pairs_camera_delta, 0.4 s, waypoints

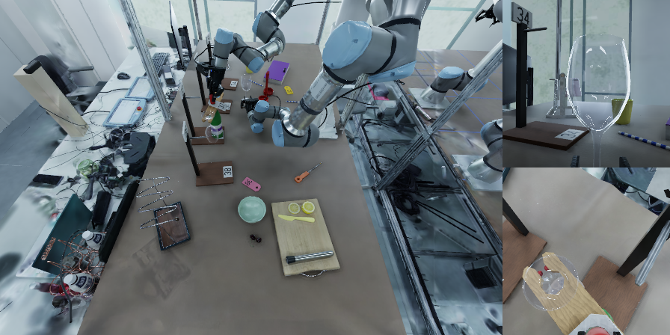R -207 -371 1151, -29 72 63, -60 -65 46, 27. L -25 -489 1516, -21 -79 58, 98 -16 14, 39. Camera 996, 2 -59 -80

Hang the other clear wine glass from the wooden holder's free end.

R: position x=+0 y=+0 z=+0 rotation rx=-0.1 ry=+0.0 rz=+0.0 grip=-27 | L: position x=-13 y=-47 z=+35 grip=+1
